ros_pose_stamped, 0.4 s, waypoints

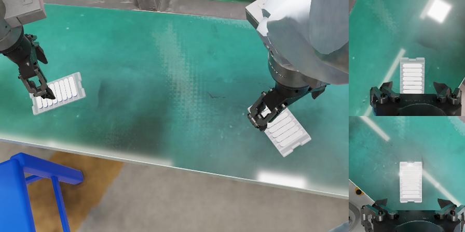R 448 -246 99, 0 0 -100, 57 -82 0, 102. L 537 230 63, 1 0 -100, -93 -36 -1, 86. Camera 153 -201 861, 35 19 -92, 7 -98 -17
right_pose: {position: {x: 0.4483, y: -0.2460, z: 0.0987}, orientation: {x: -0.954, y: -0.299, z: 0.002, w: 0.002}}
right_gripper: {position: 0.1019}
left_pose: {position: {x: 0.5366, y: 0.2304, z: 0.0633}, orientation: {x: -0.824, y: 0.566, z: -0.002, w: 0.002}}
left_gripper: {position: 0.0862}

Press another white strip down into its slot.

right_pose: {position: {x: 0.4485, y: -0.2459, z: 0.0986}, orientation: {x: -0.952, y: -0.305, z: 0.001, w: 0.004}}
right_gripper: {position: 0.1029}
left_pose: {position: {x: 0.5292, y: 0.2487, z: 0.0990}, orientation: {x: -0.825, y: 0.565, z: -0.001, w: -0.002}}
left_gripper: {position: 0.1032}
